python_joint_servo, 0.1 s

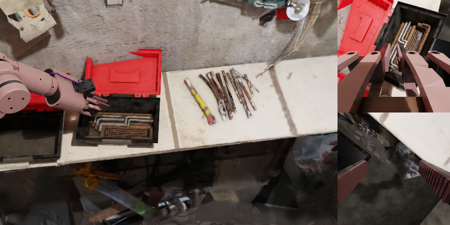R joints -73 53 120 -128 56 137 -17, 378 -447 147, 26 -1 -97, 64 -74 18, 81. L joints -123 -84 120 -101 -32 87 15, 513 168 112, 28 -44 -85, -93 -36 -12, 11. Camera 12 19 905, 51 -2 -86, -4 -100 0
right.servo_j([-1.281, 0.930, 2.101, -2.238, 0.975, 2.386, -0.301])
right.gripper.move(0.081)
left.servo_j([-2.149, -1.473, 2.093, -1.762, -0.563, 1.517, 0.259])
left.gripper.move(0.011)

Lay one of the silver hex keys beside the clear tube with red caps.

left.servo_j([-2.143, -1.441, 2.086, -1.726, -0.639, 1.478, 0.401])
